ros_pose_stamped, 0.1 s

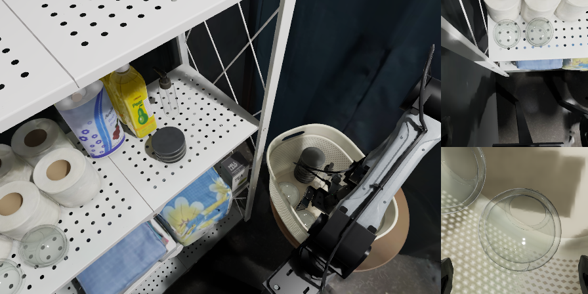R 70 -388 -234, 23 26 -94, -91 -29 -30, 97. L 194 247 309, 47 -2 -88, -1 -100 2, 98. Camera 38 2 599, 40 -35 -85, -66 -75 0
right_pose: {position: {x: 0.0705, y: -0.3882, z: -0.2345}, orientation: {x: -0.804, y: 0.568, z: -0.016, w: 0.176}}
right_gripper: {position: 0.0971}
left_pose: {position: {x: 0.1941, y: 0.2474, z: 0.3094}, orientation: {x: 0.970, y: -0.001, z: 0.241, w: 0.008}}
left_gripper: {position: 0.0982}

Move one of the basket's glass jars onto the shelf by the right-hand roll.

right_pose: {position: {x: 0.0757, y: -0.3813, z: -0.2741}, orientation: {x: -0.818, y: 0.549, z: -0.022, w: 0.170}}
right_gripper: {position: 0.0982}
left_pose: {position: {x: 0.1942, y: 0.2474, z: 0.3094}, orientation: {x: 0.970, y: -0.001, z: 0.241, w: 0.008}}
